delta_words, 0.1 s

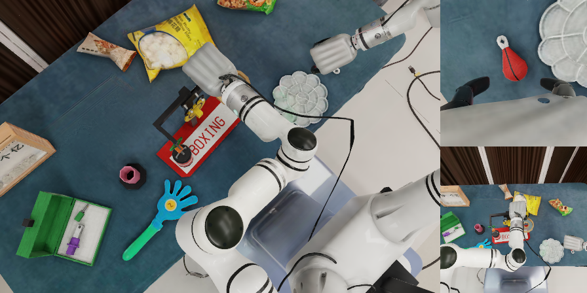R 319 973 447, 17 94 30, -83 30 -47, 68, tips -1 88 132, -12 146 148, -18 69 92, -34 75 80, -51 77 69. L 7 766 336, 25 86 45, -70 -16 70, 15, tips -2 100 114, 16 117 144, 20 69 88, 37 74 78, 53 77 69. Camera 1052, 1 98 19, 100 -1 0

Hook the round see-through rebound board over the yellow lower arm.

R right 0 open 7t500501500i500499500 L down 3 tipaway 0 close 15t500500500
